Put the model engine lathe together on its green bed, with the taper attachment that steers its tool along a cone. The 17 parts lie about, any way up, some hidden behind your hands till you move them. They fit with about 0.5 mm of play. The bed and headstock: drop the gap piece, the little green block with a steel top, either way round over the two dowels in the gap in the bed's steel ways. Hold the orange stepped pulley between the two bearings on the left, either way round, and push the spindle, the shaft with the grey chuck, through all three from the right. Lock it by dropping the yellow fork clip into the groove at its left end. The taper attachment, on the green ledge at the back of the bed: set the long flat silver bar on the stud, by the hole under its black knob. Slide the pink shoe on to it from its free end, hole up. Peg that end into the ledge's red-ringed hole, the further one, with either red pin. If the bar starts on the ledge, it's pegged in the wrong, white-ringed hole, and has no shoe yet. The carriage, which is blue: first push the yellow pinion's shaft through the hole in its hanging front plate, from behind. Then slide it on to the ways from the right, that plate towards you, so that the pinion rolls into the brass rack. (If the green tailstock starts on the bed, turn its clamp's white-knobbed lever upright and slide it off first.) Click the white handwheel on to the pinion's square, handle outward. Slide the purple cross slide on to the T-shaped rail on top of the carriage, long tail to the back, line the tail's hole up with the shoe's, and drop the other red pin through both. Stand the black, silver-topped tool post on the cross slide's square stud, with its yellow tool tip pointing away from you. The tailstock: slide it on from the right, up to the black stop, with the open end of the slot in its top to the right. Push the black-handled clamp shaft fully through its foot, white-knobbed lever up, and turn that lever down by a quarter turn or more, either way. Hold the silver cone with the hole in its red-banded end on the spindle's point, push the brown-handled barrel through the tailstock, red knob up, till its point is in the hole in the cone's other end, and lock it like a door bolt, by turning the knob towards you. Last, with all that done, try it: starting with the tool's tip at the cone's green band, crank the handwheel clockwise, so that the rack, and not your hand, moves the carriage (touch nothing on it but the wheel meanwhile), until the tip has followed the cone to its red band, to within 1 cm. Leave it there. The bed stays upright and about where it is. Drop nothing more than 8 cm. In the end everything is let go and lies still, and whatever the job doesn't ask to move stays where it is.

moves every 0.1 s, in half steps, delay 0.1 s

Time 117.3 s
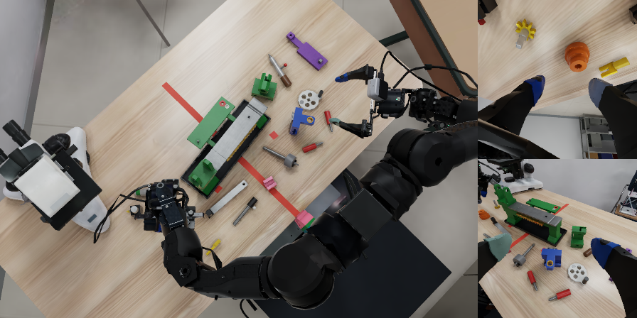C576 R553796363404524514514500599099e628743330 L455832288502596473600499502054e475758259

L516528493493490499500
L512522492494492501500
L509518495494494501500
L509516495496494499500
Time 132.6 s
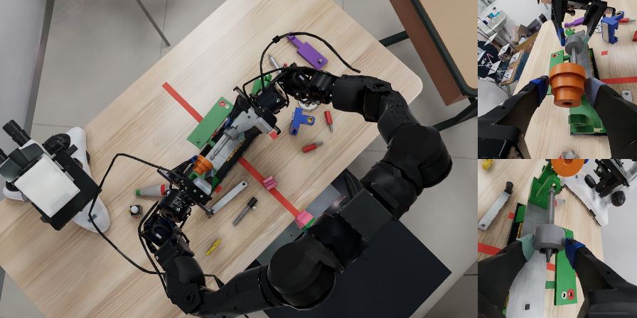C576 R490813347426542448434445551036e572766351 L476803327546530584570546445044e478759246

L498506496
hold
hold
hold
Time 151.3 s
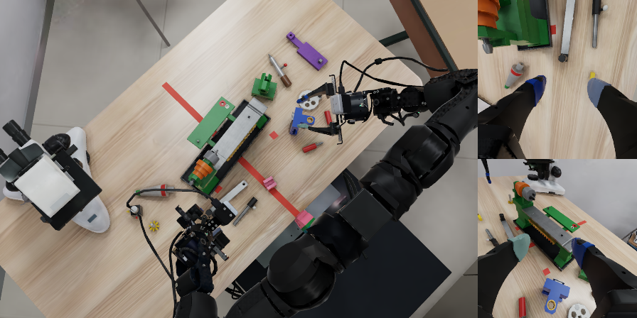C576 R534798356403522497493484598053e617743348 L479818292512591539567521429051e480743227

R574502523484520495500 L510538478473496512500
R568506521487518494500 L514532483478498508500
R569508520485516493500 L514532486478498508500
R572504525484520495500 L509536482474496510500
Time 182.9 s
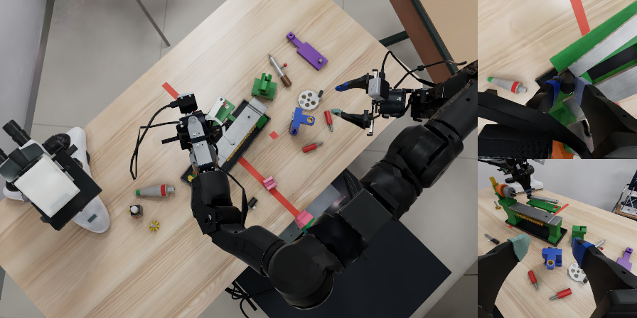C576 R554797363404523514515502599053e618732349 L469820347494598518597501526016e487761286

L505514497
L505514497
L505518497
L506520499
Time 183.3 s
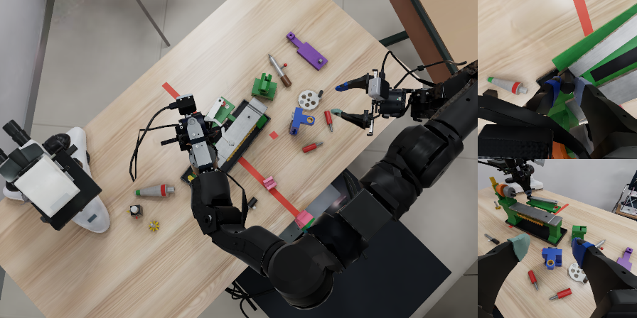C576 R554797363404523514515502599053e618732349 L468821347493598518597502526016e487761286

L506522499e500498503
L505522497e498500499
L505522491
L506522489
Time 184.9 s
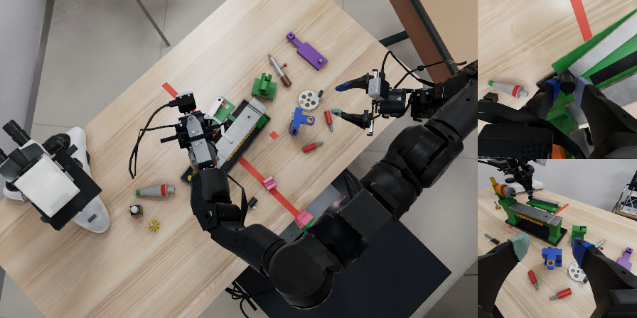C576 R554797363404523514515502599053e618732349 L468821348492598521597502525016e487761286

L513500487506502499490
L512496492504502498490
L508496496504500498490
L504496498503500500490
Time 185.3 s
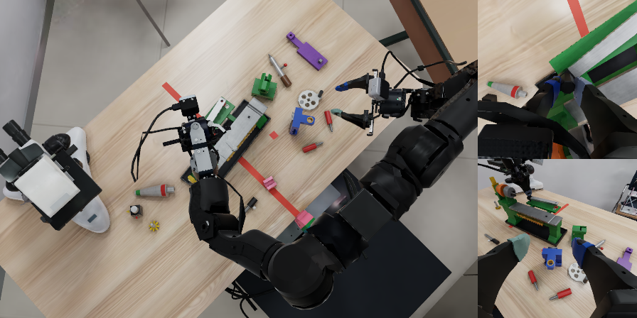C576 R554797363404523514515502599053e618732349 L469820347492597524597502524016e485762283

L504500498
L504502498
L505502497
L505502497
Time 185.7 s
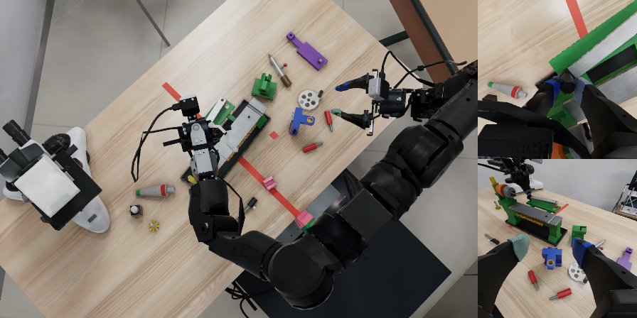C576 R554797363404523514515502599053e618732349 L469820347492596525597502524016e485763282

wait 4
L498502499
hold
L498502499
L497502500
hold
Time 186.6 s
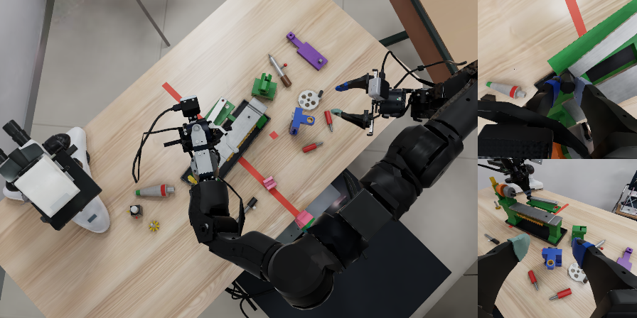C576 R554797363404523514515502599053e618732349 L469820347492597525597502525016e485763281

hold
hold
hold
L502502501501500498490
L502504501
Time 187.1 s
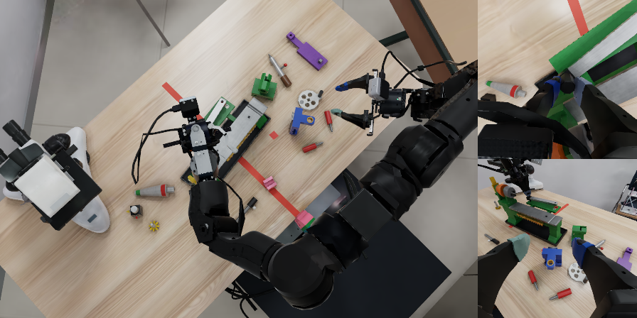C576 R554797363404523514515502599053e618732349 L469821346492597525597501525016e485763281

L502506504
L503510503
L502514501
L500518500500502500490
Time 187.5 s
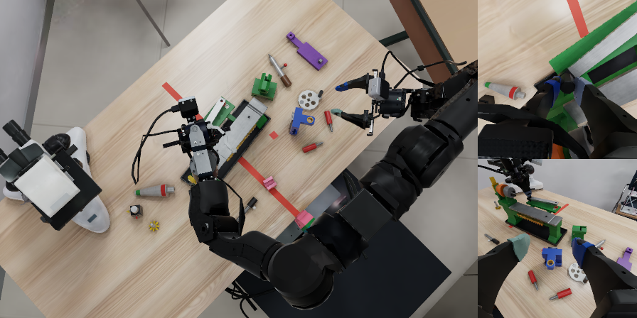C576 R554797363404523514515502599053e618732349 L469822347493596525597500525016e485763282

L500516500
L498508499
hold
hold
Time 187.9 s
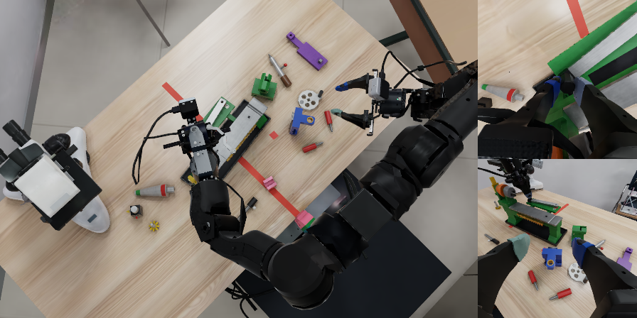C576 R554797363404523514515502599053e618732349 L469823347493596526597500525016e486763282

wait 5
L499500502502500501518
L500500500500500500518
L501498498498500499514
hold
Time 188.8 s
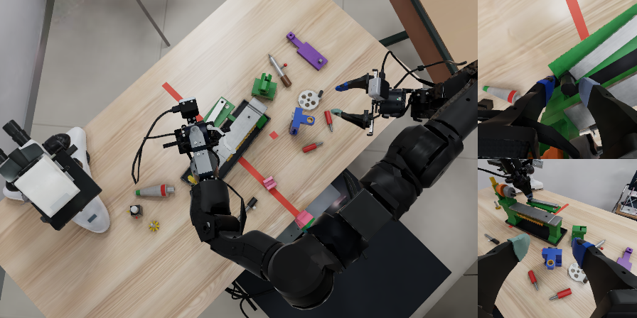C576 R554797363404523514515502599053e618732349 L469823347493596527597501524032e486763282

L502478494
L503458487
L509444489500504500520
L510440488500506500520
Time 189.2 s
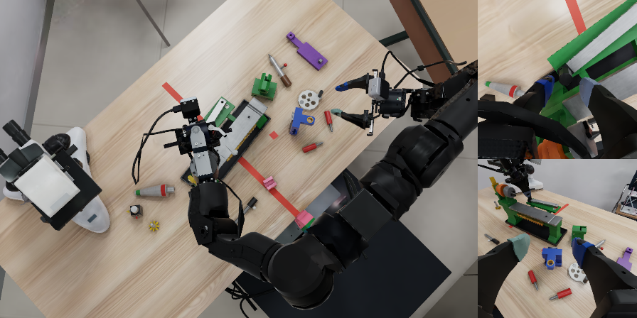C576 R554797363404523514515502599053e618732349 L470818345493597524597501523040e484763279

L530434488499522502512
L540428486497534503500
L553438481496538502500
L557450477495538503500
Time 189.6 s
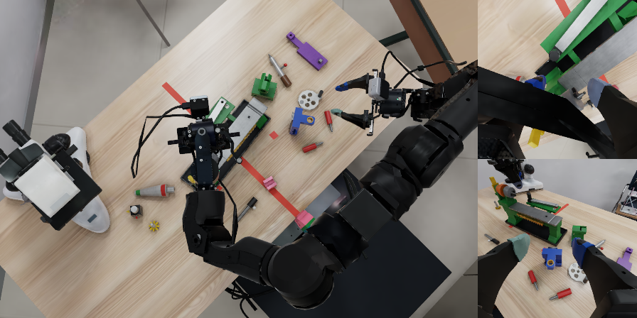C576 R554797363404523514515502599053e618732349 L478806341497597523600502505052e480760276

L541470481496526505500e478472490
L543482481497526503500e476470491
L551490472493530505500
L546492478495524503500
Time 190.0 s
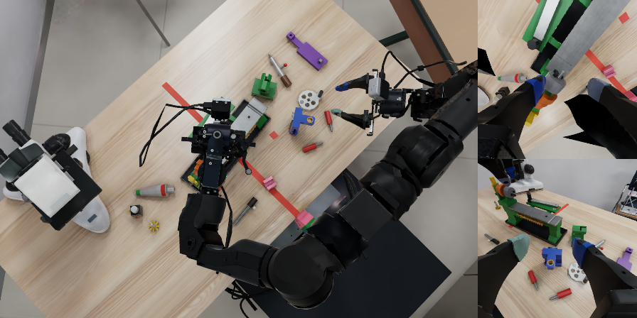C576 R554797363404523514515502599053e618732349 L487803336499598519599504485052e477757274

L546506478496526502500
L555518473493532502500e496494499
L547518476493526502500e496492502
L540524479493524502500
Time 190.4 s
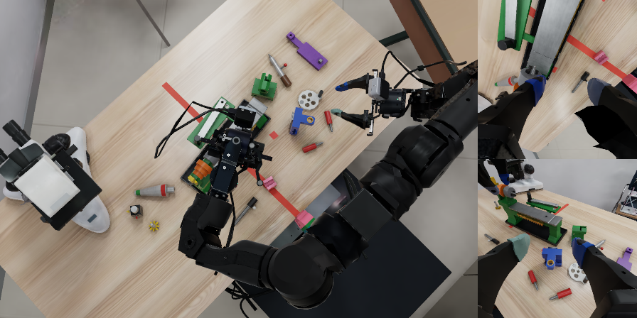C576 R554797363404523514515502599053e618732349 L497806331501599514594503467052e477757273

L541530481495530503500
L536528480496526502500
L541536481494526501500
L542546480493530502500
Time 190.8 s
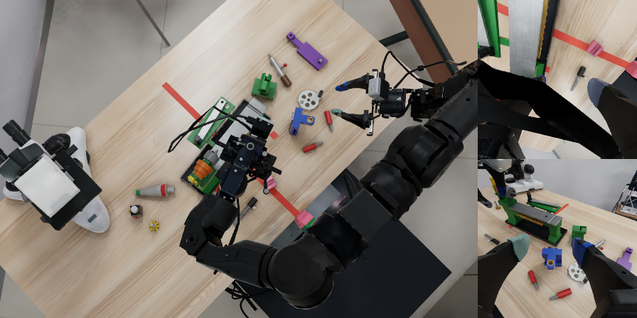C576 R554797363404523514515502599053e618732349 L502812328500599512588506452052e479759273

L538540482492524501500e523534500
L529544483492524501500e528540497
L533552485494528501500
L528544484493522499500
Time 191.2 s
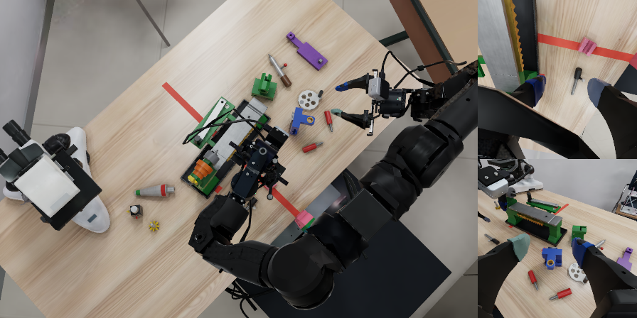C576 R554797363404523514515502599053e618732349 L509821325501600508576505435052e483765274

L524544483492522501500
L519546489495524503500e535536495
L523546485493524502500e540542491
L519528489494512498500
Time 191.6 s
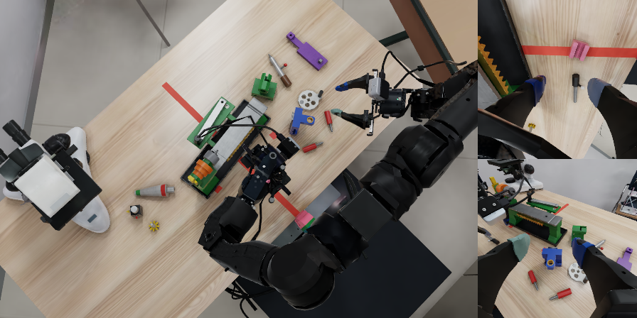C576 R554797363404523514515502599053e618732349 L514831322500600503564502423052e487769274

L508520496497510500500
L506520499497510500500
L508522496497512500500e526522493
L507520495497510500500e530526488
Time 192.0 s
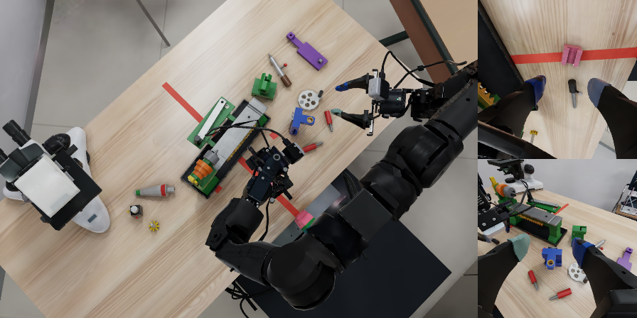C576 R554797363404523514515502599053e618732349 L515835322499600503557503418052e491772274

L511516493496506499500
L505512497497506500500
L504512498497506500500
L505514497497506500500
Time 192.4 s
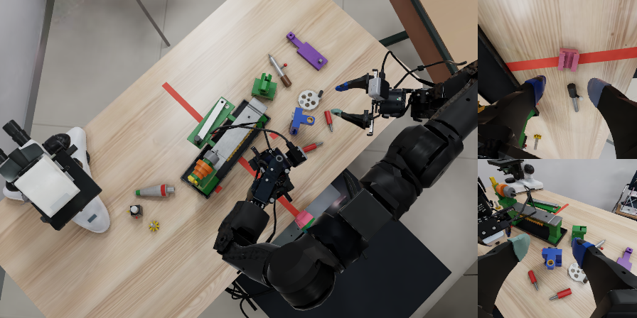C576 R554797363404523514515502599053e618732349 L516838321499600500554501416052e494775273

L505512497499506502500
L504506498e512508494
Le509508495
hold
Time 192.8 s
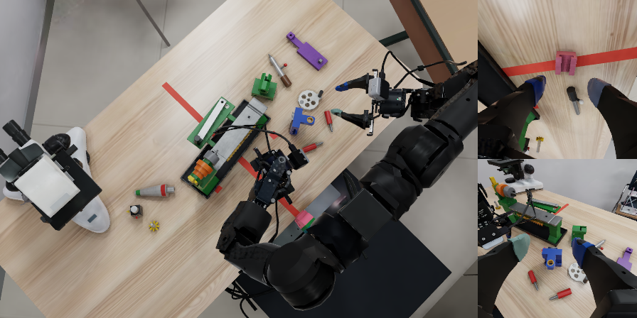C576 R554797363404523514515502599053e618732349 L517840321499600500551500414052e496776273

hold
hold
L497514503
L499526504
